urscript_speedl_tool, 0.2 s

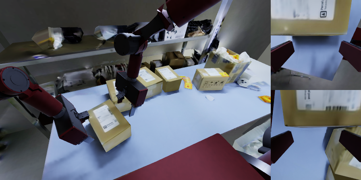R -46 423 356, -20 97 -16, -60 0 80, 92. L -197 425 239, 20 97 16, 60 1 -80, 92. Base. Head -22 42. Camera 556, 0 67 75, 100 0 0

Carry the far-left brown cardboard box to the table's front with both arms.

speedl(in_tool([-0.014, 0.001, 0.052, 0.00, 0.00, 0.00]), a=5) # right
rq_move(1) # right
speedl(in_tool([-0.011, -0.001, 0.051, 0.01, 0.00, -0.01]), a=5) # left
rq_move(1) # left
set_base([0.000, 0.000, 0.00])
set_head([0.00, 0.00])
